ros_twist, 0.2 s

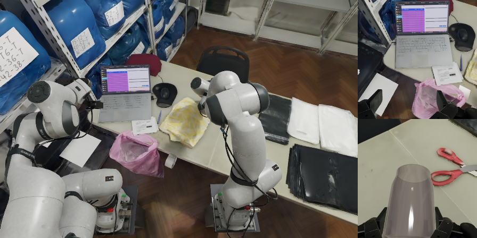R 624 -299 73, 27 -48 -83, -87 -49 0, 74. L 349 373 407, 46 0 -89, -1 -100 -1, 89. Camera -177 -19 1164, 52 -2 -86, -2 -100 1

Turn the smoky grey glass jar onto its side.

right_twist: {linear: {x: 0.037, y: 0.001, z: -0.049}, angular: {x: -0.12, y: -0.06, z: -0.01}}
right_gripper: {position: 0.034}
left_twist: {linear: {x: 0.000, y: 0.000, z: 0.000}, angular: {x: 0.00, y: 0.00, z: 0.00}}
left_gripper: {position: 0.089}
